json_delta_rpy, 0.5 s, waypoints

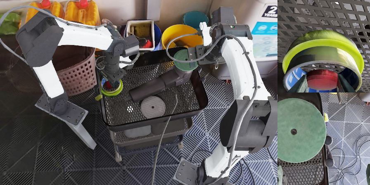R 361 -132 187, 27 17 -95, 57 -82 1, 98. L 191 181 43, -18 5 -98, -32 -95 1, 35. Camera -160 -132 885, 38 20 -90, 46 -89 0

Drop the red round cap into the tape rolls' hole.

{"right": {"position": {"x": -15.9, "y": -22.3, "z": 8.3}, "rotation": {"roll": 0.4, "pitch": 0.1, "yaw": 0.9}}, "left": {"rotation": {"roll": -0.1, "pitch": -0.1, "yaw": 0.0}, "grip": 0.32}}
